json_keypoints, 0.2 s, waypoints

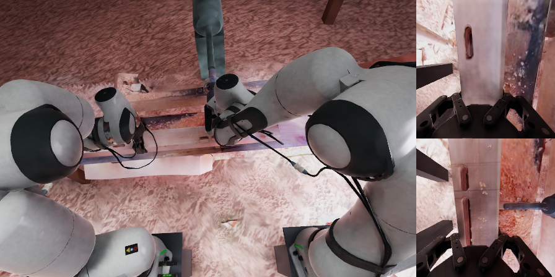R 456 -41 34, 0 -2 -100, 100 1 0, 79. L 450 335 30, 0 -2 -100, 100 1 0, 83. Camera 3 -1 910, 45 6 -89, -4 -100 -9
{"right": {"points": [456.4, -37.7, 153.9, 406.7, -41.0, 34.1, 505.6, -40.4, 33.9]}, "left": {"points": [451.0, 337.2, 150.2, 502.0, 334.8, 30.0, 398.9, 334.3, 30.5]}}

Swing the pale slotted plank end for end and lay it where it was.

{"right": {"points": [444.7, -40.0, 197.2, 407.3, -41.2, 77.3, 482.0, -40.8, 77.2]}, "left": {"points": [437.1, 336.7, 195.2, 474.3, 335.3, 75.2, 399.8, 334.8, 75.3]}}
